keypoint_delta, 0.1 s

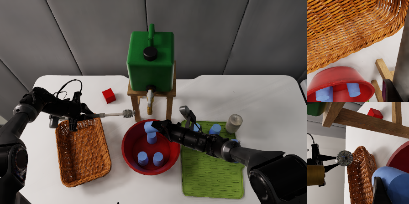R 0 723 355, -77 38 51, 43 90 -2, 35. L -260 735 408, 46 87 20, 1 -22 97, 14. Camera 896, -2 84 54, 100 2 0

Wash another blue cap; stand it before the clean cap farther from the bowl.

R499499506505510494471448497 L521504511499506479500498507
